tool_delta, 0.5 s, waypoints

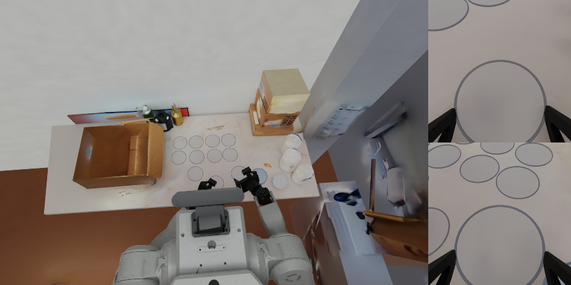R 145 1222 417, -40 60 69, 88 3 48, 87. L -14 1287 379, 41 60 69, 85 2 -52, 86. Camera 1302, -1 89 46, 100 1 0

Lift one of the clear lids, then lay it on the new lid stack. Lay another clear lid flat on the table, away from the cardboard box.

R500500500500500500496 L500502500500500500497
